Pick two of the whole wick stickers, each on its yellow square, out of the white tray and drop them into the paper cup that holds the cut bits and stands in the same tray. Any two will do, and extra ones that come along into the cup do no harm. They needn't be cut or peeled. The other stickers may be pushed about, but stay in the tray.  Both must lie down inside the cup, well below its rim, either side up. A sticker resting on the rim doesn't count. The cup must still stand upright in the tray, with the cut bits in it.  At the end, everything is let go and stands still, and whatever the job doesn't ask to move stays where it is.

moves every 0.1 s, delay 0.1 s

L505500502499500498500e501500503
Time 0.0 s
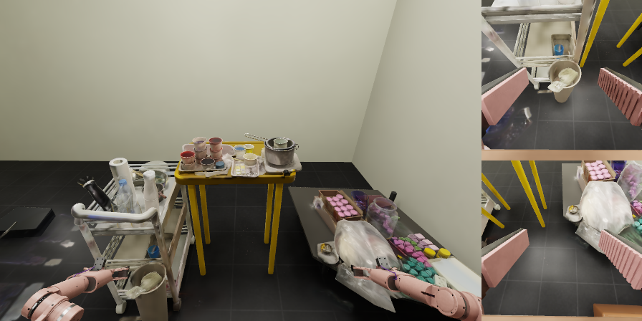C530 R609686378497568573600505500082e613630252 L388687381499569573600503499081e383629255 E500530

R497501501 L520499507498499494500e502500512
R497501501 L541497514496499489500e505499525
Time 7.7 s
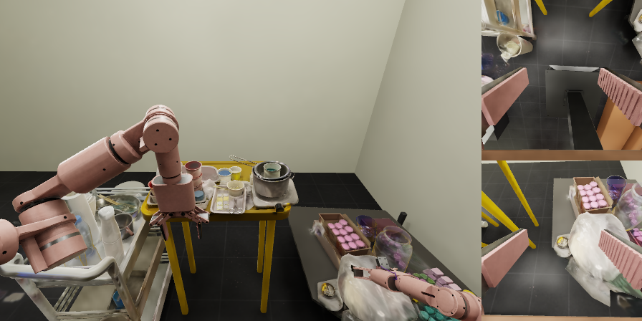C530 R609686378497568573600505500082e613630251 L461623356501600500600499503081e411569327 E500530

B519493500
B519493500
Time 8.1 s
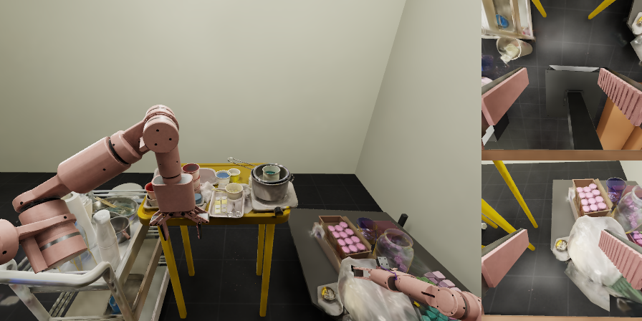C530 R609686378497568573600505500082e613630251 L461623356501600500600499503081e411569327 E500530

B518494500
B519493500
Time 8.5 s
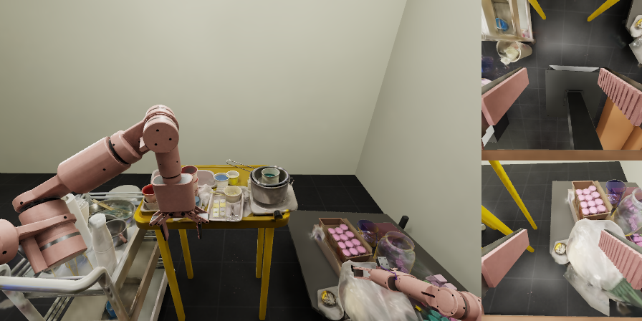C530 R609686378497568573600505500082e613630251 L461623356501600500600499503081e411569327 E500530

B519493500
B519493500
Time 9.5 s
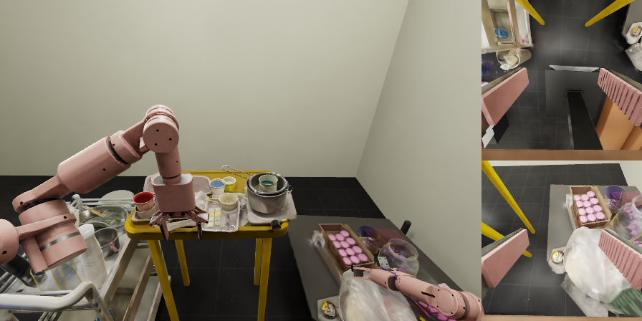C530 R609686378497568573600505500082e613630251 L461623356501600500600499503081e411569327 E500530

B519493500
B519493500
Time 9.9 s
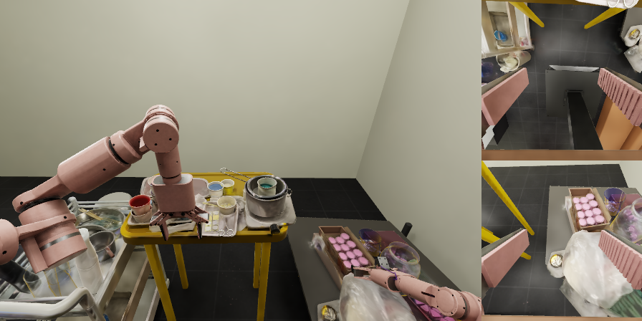C530 R609686378497568573600505500082e613630251 L461623356501600500600499503081e411569327 E500530

B519494500
B519494500
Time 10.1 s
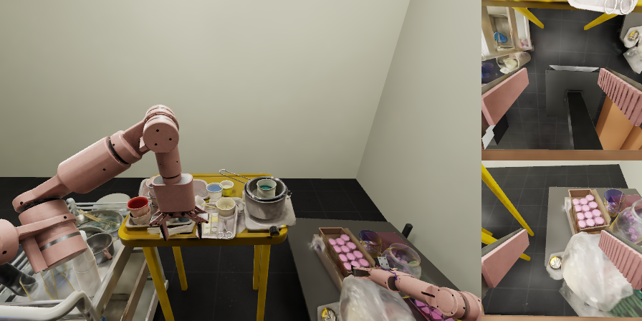C530 R609686378497568573600505500082e613630251 L461623356501600500600499503081e411569327 E500530

B518493500
B518493500
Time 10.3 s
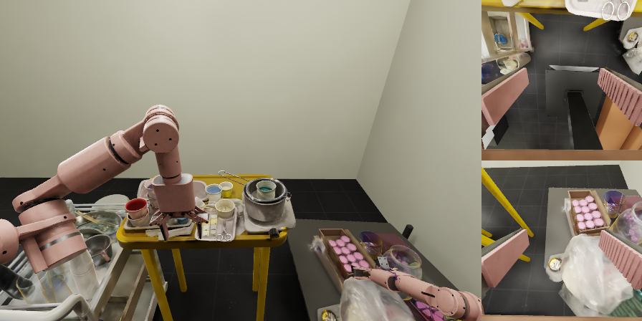C530 R609686378497568573600505500082e613630251 L461623356501600500600499503081e411569327 E500530

B518493500
B519493500
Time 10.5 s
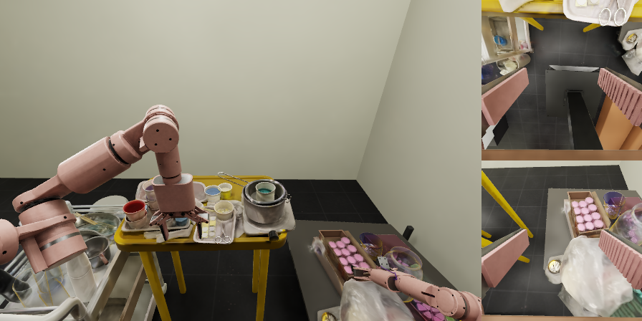C530 R609686378497568573600505500082e613630251 L461623356501600500600499503081e411569327 E500530

B519493500
B519493500
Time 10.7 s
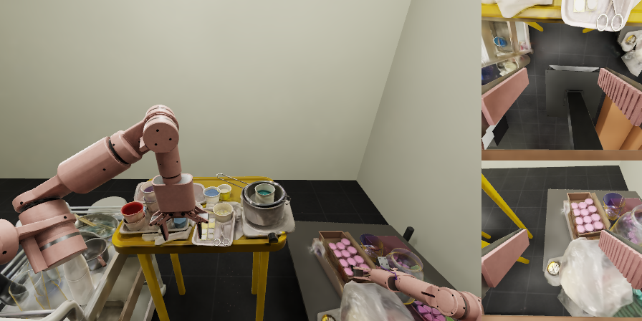C530 R609686378497568573600505500082e613630251 L461623356501600500600499503081e411569327 E500530

B519494500
B518494500
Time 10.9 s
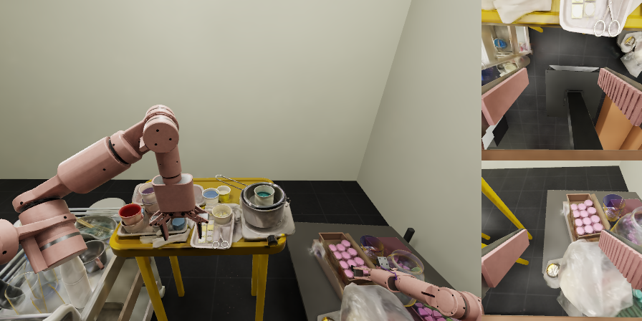C530 R609686378497568573600505500082e613630251 L461623356501600500600499503081e411569327 E500530

B518494500
B518493500
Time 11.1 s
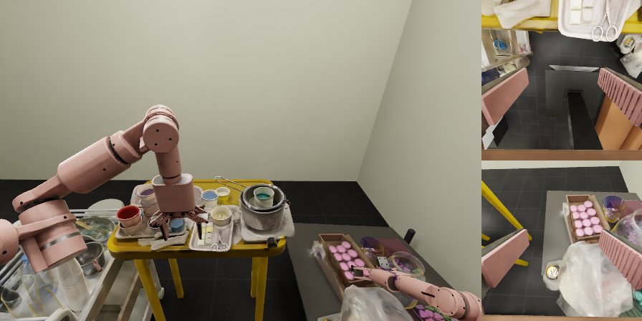C530 R609686378497568573600505500082e613630251 L461623356501600500600499503081e411569327 E500530

B519493500
B519493500
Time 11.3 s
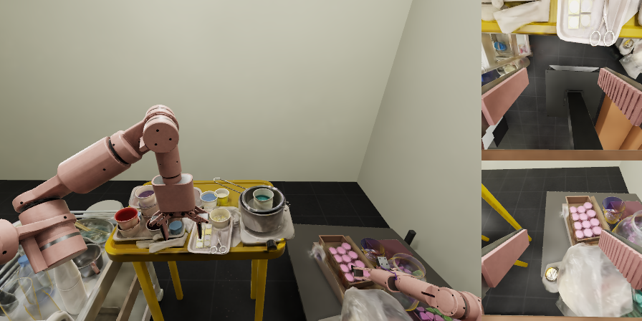C530 R609686378497568573600505500082e613630252 L461623356501600500600499503081e411569327 E500530

B519493500
B519493500
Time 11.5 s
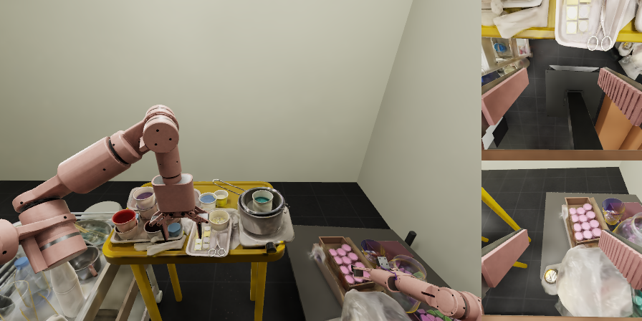C530 R609686378497568573600505500082e613630251 L461623356501600500600499503081e411569327 E500530

B519493500
B519494500
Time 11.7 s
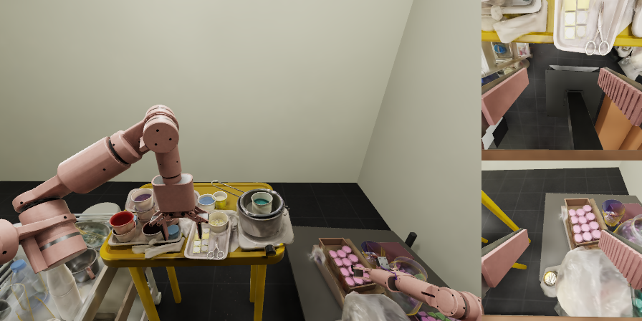C530 R609686378497568573600505500082e613630251 L461623356501600500600499503081e411569327 E500530

B519494500
B519494500
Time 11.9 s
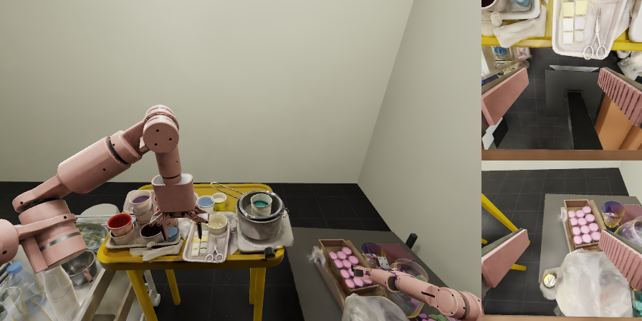C530 R609686378497568573600505500082e613630251 L461623356501600500600499503081e411569327 E500530

B518493500
B518493500
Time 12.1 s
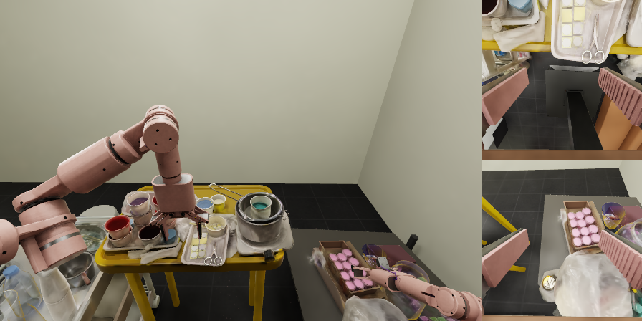C530 R609686378497568573600505500082e613630251 L461623356501600500600499503081e411569327 E500530

B518493500
B519493500
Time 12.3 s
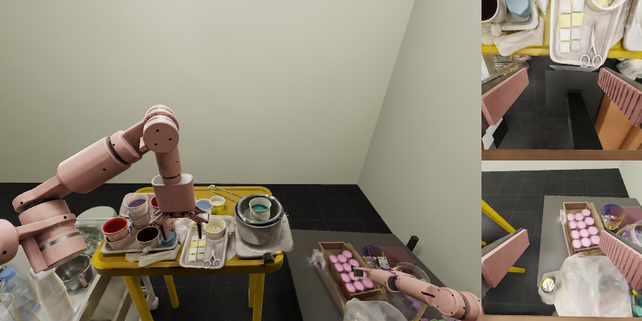C530 R609686378497568573600505500082e613630251 L461623356501600500600499503081e411569327 E500530

B519493500
B519493500
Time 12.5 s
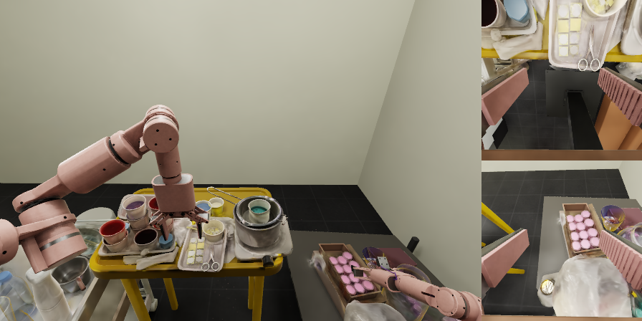C530 R609686378497568573600505500082e613630251 L461623356501600500600499503081e411569327 E500530

B519493500
B519494500
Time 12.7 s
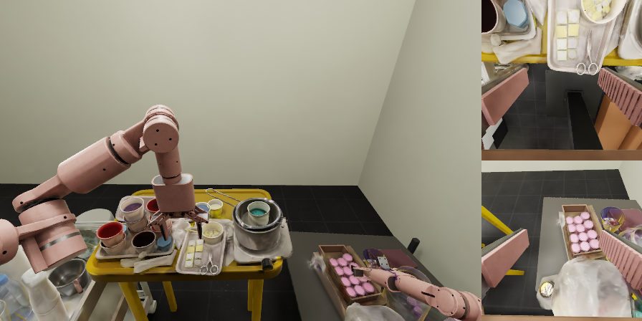C530 R609686378497568573600505500082e613630251 L461623356501600500600499503081e411569327 E500530

B519494500
B519494500
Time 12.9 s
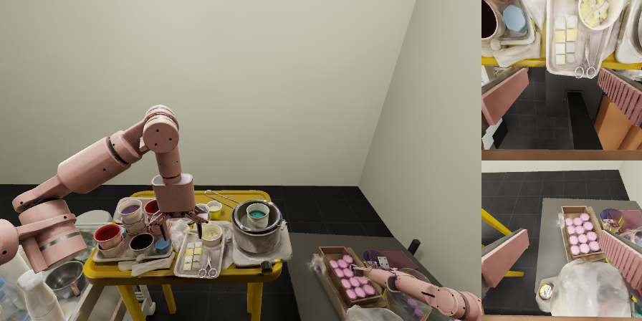C530 R609686378497568573600505500082e613630251 L461623356501600500600499503081e411569327 E500530

B518493500
B518493500
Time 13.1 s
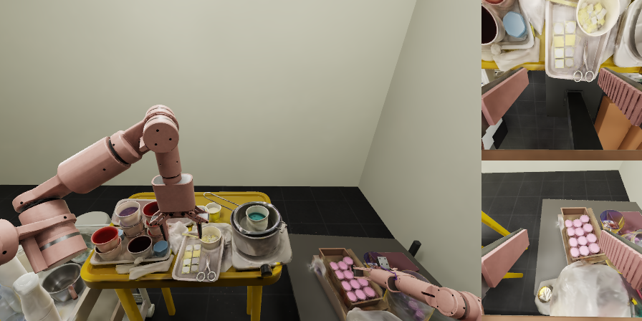C530 R609686378497568573600505500082e613630251 L461623356501600500600499503081e411569327 E500530

B518493500
B519493500
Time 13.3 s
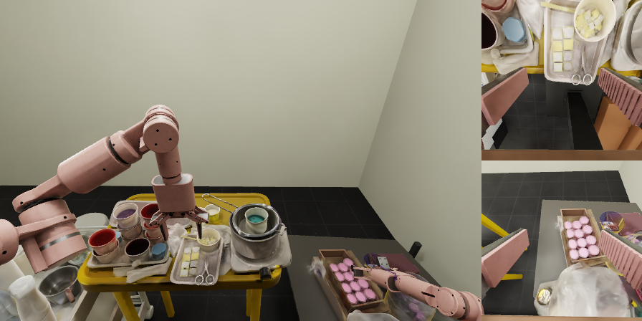C530 R609686378497568573600505500082e613630251 L461623356501600500600499503081e411569327 E500530

B519493500
B514495500
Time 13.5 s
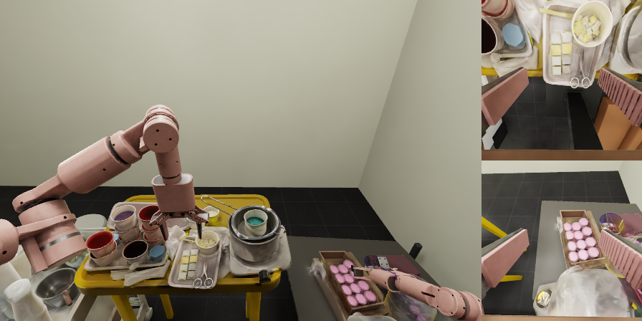C530 R609686378497568573600505500082e613630251 L461623356501600500600499503081e411569327 E500530

B509496500
B505498500
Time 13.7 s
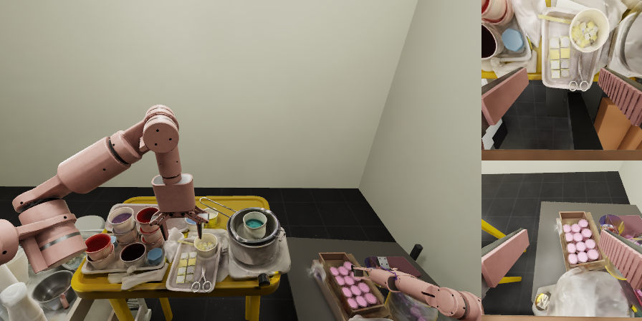C530 R609686378497568573600505500082e613630251 L461623356501600500600499503081e411569327 E500530

hold
hold
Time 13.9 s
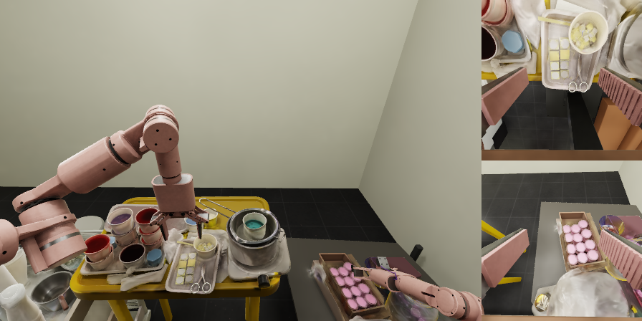C530 R609686378497568573600505500082e613630251 L461623356501600500600499503081e411569327 E500530

hold
hold
L499507494500500501472
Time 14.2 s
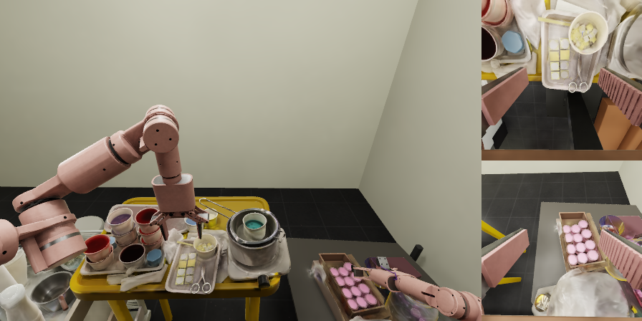C530 R609686378497568573600505500082e613630251 L461623356501600500600499503081e411569327 E500530

L499516488500500501472
L499526481500500500480
